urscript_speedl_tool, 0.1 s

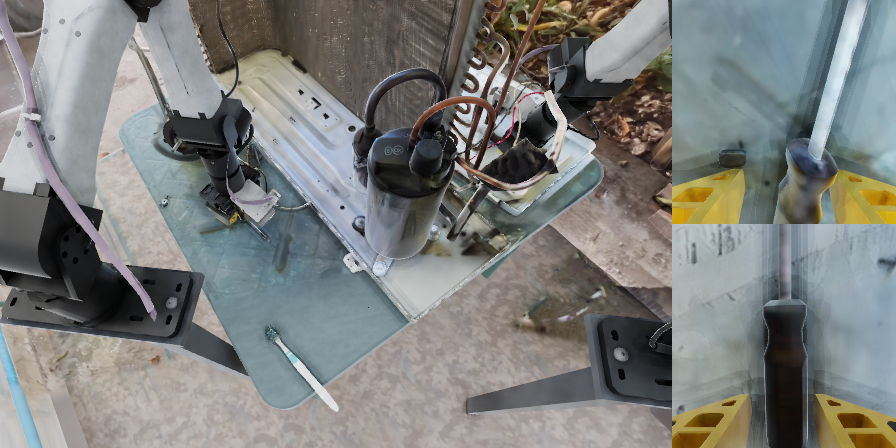R 318 691 517, -24 95 22, 72 2 70, 31. L -245 708 398, -5 100 -7, -57 -8 -81, 42. Camera 722, -6 89 45, 100 7 0

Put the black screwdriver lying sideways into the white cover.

speedl(in_tool([0.000, 0.000, 0.000, 0.00, 0.00, 0.00]), a=5) # right
rq_move(171) # right
speedl(in_tool([0.003, 0.004, -0.002, 0.00, 0.00, 0.00]), a=5) # left
rq_move(154) # left
